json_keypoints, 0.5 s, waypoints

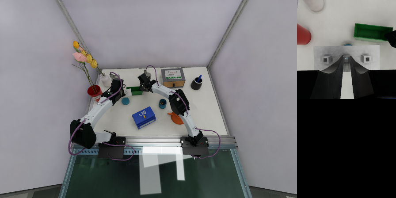R 450 86 65, 62 27 -74, -4 95 31, 33. L 341 246 180, 75 16 -64, 21 -98 0, 16. Camera -170 0 962, 50 3 -87, 0 -100 -3
{"right": {"points": [375.7, 53.7, 153.1, 451.5, 60.9, 56.7, 449.2, 111.2, 73.1]}, "left": {"points": [251.0, 226.9, 256.9, 345.0, 228.1, 180.2, 337.6, 263.2, 180.1]}}

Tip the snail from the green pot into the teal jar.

{"right": {"points": [319.6, 6.5, 216.6, 396.7, 11.7, 121.0, 393.8, 63.0, 136.5]}, "left": {"points": [301.5, 179.9, 240.6, 394.1, 187.5, 164.0, 390.2, 207.1, 163.8]}}
